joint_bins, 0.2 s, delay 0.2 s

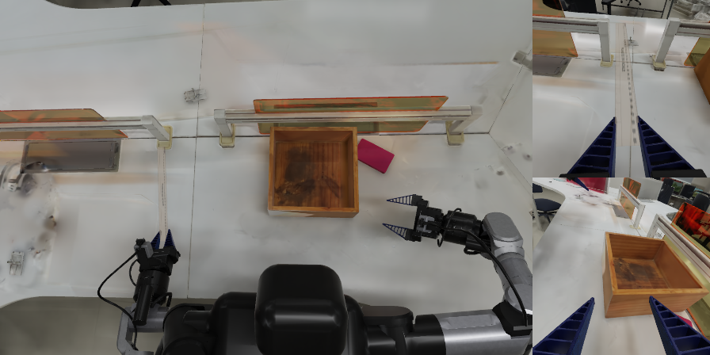R joints -20 -91 51 -81 3 -69 -53, 313 -302 234, 25 91 -34, 95 -17 25, 71. L joints 59 33 18 -142 36 16 76, 252 387 216, 89 5 -46, 11 -99 10, 28. Camera 139 -10 1406, 24 6 -97, 1 -100 -6

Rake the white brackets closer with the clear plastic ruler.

128 128 128 128 128 128 128 178 118 122 145 125 128 163 107 0
